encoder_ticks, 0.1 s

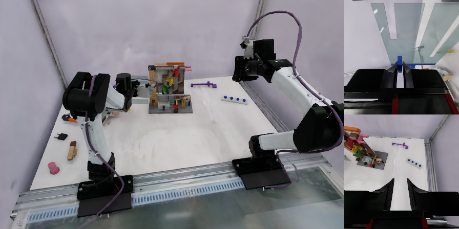R joints 2 49 55 -32 0 0, 287 -295 272, 90 4 -44, 4 -100 0, 38. L joints -19 94 41 42 -9 90, 462 213 190, 97 -16 -18, -17 6 -98, 12. Camera -472 137 727, 76 -14 -63, -17 -98 0
2072,2603,2672,1684,2043,2044,38,1832,3112,2520,2523,1944,3071,12

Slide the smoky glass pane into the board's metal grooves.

2072,2603,2672,1684,2043,2044,39,1824,3153,2549,2658,1931,3059,0
